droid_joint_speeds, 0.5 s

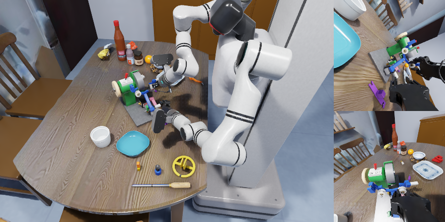R joints 98 119 -156 -68 -122 -101 337, 354 -81 136, 50 -46 -73, -79 -59 -17, 29. L joints -11 -94 151 89 156 -7 106, 300 -5 87, 48 -77 -42, -13 -53 84, 37. Camera 158 725 807, 11 -70 -71, -99 -15 -1

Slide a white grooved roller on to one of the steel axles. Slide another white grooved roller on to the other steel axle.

[0.00, 0.00, 0.00, 0.00, 0.00, 0.00, 0.00, 1.00, 0.01, -0.01, 0.03, -0.01, 0.00, 0.00, -0.01, 0.43]
